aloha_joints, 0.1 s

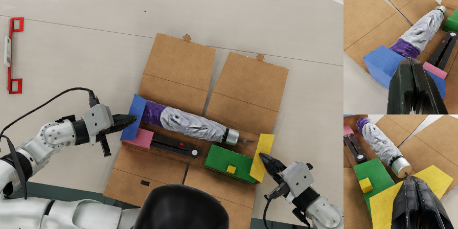R joints 8 -76 14 -21 53 -11 32, 228 -129 83, 49 80 -34, 85 -52 1, 0. L joints 39 90 5 -20 -60 -23 -27, 216 165 80, 58 -73 -35, -78 -62 0, 0. Camera 77 26 922, 21 7 -98, 33 -95 0
[0.677, 1.569, 0.084, -0.357, -1.054, -0.407, -0.466, 0.00, 0.139, -1.323, 0.242, -0.367, 0.926, -0.184, 0.557, 0.00]

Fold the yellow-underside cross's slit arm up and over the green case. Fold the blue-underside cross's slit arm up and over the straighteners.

[0.930, 1.493, 0.229, -0.386, -0.984, -0.499, -0.481, 0.00, 0.375, -1.374, 0.148, -0.393, 0.908, -0.332, 0.579, 0.00]
